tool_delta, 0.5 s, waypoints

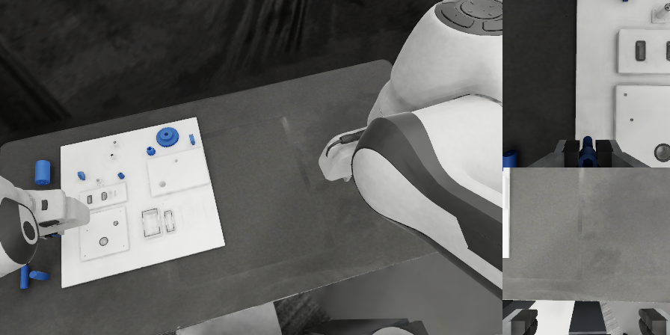R 199 474 228, 2 100 -3, 96 -1 29, 78. L -452 717 181, -2 100 -1, 96 2 27, 12. Camera 790, -1 90 43, 100 1 0

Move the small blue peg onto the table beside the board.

R500500500500500500501 L485461523498500502495
